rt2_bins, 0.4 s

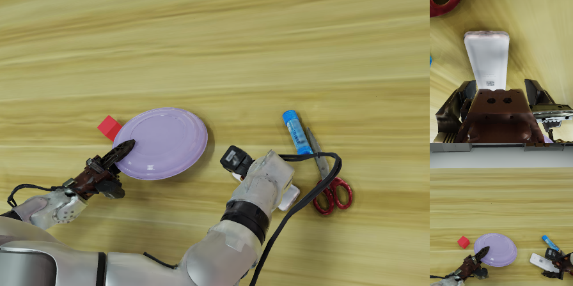R 250 -206 29, 22 48 -85, -89 46 3, 68. L 286 37 89, 76 -65 -7, 11 2 99, 10. Camera 2 -504 733, 37 46 -81, 22 -89 -40

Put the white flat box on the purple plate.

0 129 128 119 128 127 128 37 128 128 124 131 120 128 255
